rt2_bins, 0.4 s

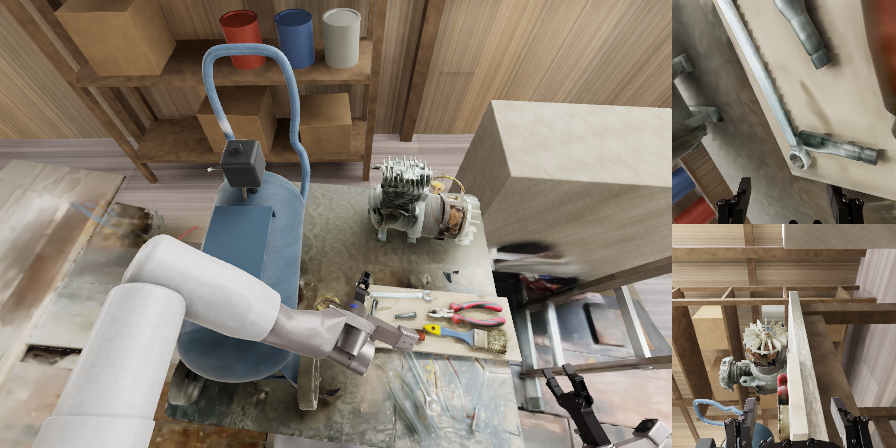R 244 -489 21, 97 24 0, 0 0 -100, 70. L 434 -35 44, 68 -11 -73, -63 42 -65, 70. Camera 145 3 800, 54 3 -84, 2 -100 -2

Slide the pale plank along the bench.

0 128 128 128 128 128 128 0 117 110 127 119 134 124 0
